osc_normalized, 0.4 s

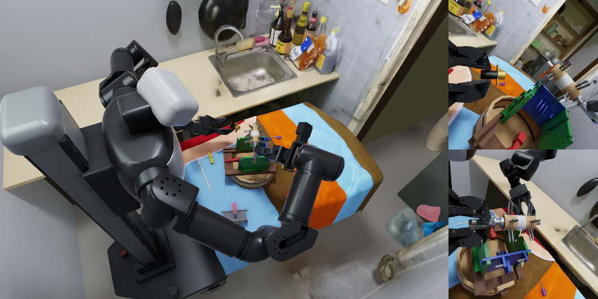R 395 -33 246, -26 76 -60, 71 -26 -65, 11. L 387 177 162, 93 -26 -25, -36 -61 -71, 18. Camera 32 -555 1146, 23 53 -82, 92 -40 0

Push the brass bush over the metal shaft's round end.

[-0.029, -0.077, -0.130, -0.107, 0.081, 0.161, 1.00, 0.150, -0.098, 0.023, 0.300, -0.379, -0.409, 1.00]
